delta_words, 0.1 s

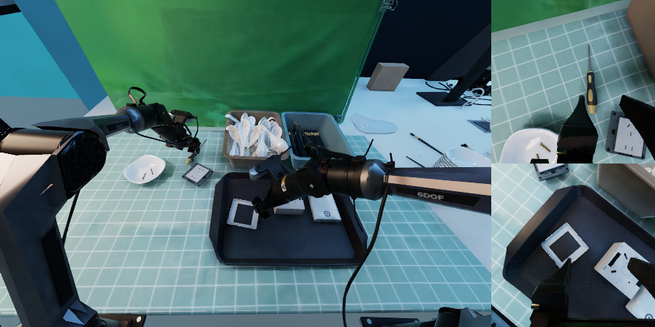R 80 444 284, -25 91 34, 78 -3 63, 99. L -200 456 503, 17 89 42, 95 -3 -32, 62. Camera 521, 2 73 68, 100 -2 0

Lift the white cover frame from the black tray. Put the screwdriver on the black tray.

R left 24 near 3 ccw 13 tipleft 1 open 1 L left 2 down 1 away 7 tipaway 2 tipleft 1 close 1
